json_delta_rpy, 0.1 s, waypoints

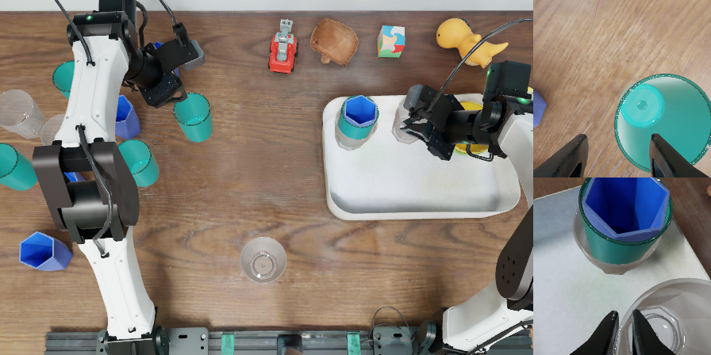R 397 -227 132, 34 59 -73, 91 -42 9, 11. L 478 218 134, 17 -37 -91, -86 -50 4, 38. Camera 35 51 906, 32 -1 -95, -1 -100 1

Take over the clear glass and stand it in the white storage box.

{"right": {"position": {"x": -0.6, "y": 0.0, "z": -43.8}, "rotation": {"roll": 1.3, "pitch": 1.2, "yaw": -0.6}, "grip": 0.00}, "left": {"position": {"x": 2.6, "y": -7.9, "z": -28.5}, "rotation": {"roll": -0.2, "pitch": -0.7, "yaw": -0.3}}}
